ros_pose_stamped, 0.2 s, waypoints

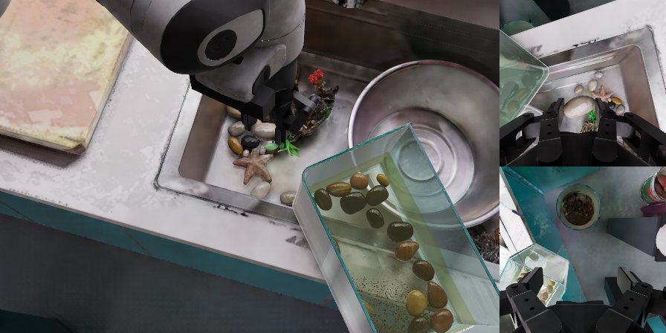R 333 -306 500, -1 -1 -100, -100 0 1, 85. L 538 72 293, -18 -18 -97, -11 98 -17, 37. Camera 297 -77 1031, 24 17 -96, 59 -81 0
right_pose: {position: {x: 0.3329, y: -0.3059, z: 0.5004}, orientation: {x: 0.708, y: -0.706, z: 0.003, w: 0.007}}
right_gripper: {position: 0.0849}
left_pose: {position: {x: 0.5378, y: 0.0720, z: 0.2935}, orientation: {x: 0.047, y: -0.990, z: 0.089, w: 0.096}}
left_gripper: {position: 0.0374}

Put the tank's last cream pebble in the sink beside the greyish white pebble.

left_pose: {position: {x: 0.5326, y: 0.0739, z: 0.2323}, orientation: {x: 0.095, y: -0.983, z: 0.105, w: 0.114}}
left_gripper: {position: 0.0000}
